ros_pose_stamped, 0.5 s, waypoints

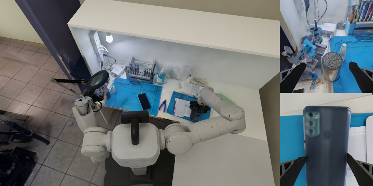R 314 -480 46, -1 -2 -100, 45 89 -2, 74. L 465 294 163, 79 -23 -57, -29 -96 -2, 82. Camera -200 -25 1215, 52 0 -85, -4 -100 -2
right_pose: {position: {x: 0.3143, y: -0.4797, z: 0.0458}, orientation: {x: -0.230, y: -0.973, z: 0.009, w: 0.005}}
right_gripper: {position: 0.0744}
left_pose: {position: {x: 0.4653, y: 0.2937, z: 0.1630}, orientation: {x: 0.874, y: -0.137, z: 0.462, w: 0.060}}
left_gripper: {position: 0.0822}

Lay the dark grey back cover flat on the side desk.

right_pose: {position: {x: 0.1398, y: -0.5381, z: 0.0500}, orientation: {x: -0.430, y: -0.903, z: 0.000, w: 0.002}}
right_gripper: {position: 0.0677}
